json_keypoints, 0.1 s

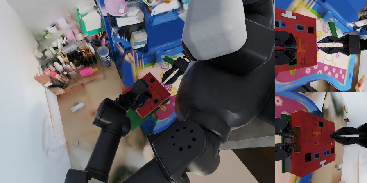R 177 -105 86, 30 81 -50, 94 -35 0, 12. L 211 14 139, -24 -68 -70, -94 34 0, 0. Camera 111 304 1000, 17 -30 -94, -86 -51 0
{"right": {"points": [140.4, -202.0, 146.4, 161.8, -99.3, 85.9, 191.9, -110.6, 86.0]}, "left": {"points": [240.7, 95.4, 222.7, 202.0, 17.8, 139.2, 220.9, 11.0, 139.2]}}

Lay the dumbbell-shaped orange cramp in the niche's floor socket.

{"right": {"points": [141.1, -201.9, 147.7, 168.3, -101.5, 87.1, 187.0, -108.5, 87.1]}, "left": {"points": [240.7, 95.5, 222.6, 201.9, 17.9, 139.1, 220.8, 11.1, 139.1]}}
